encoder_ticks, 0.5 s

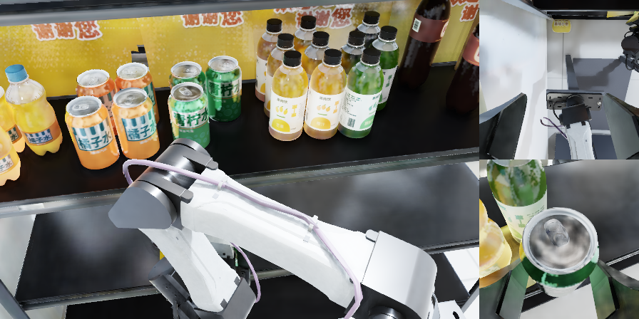R joints 53 176 55 79 72 36, 307 -82 -219, 90 -38 -21, -38 -92 7, 65. L joints 17 71 101 -93 7 14, 188 276 311, 46 1 -89, 2 -100 0, 87. Camera -164 -32 486, 72 -11 -69, -16 -99 0
2650,4048,2678,2947,2862,2457,65,2247,2853,3192,986,2129,2211,87

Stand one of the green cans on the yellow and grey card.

2629,4082,2713,3019,2811,2415,23,2247,2853,3192,986,2129,2211,87
